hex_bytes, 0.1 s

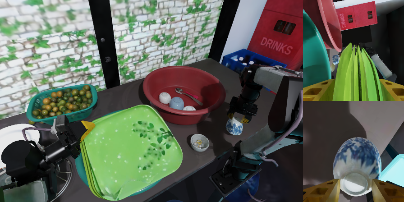R 384 542 484, 4 100 3, 83 -2 -56, 34. L -187 413 319, 75 -6 66, 7 -99 -16, 47. Camera 651, 0 67 74, 100 0 0

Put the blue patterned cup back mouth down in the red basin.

81E7E36CB8017F4803FFF800800800800800800FA8
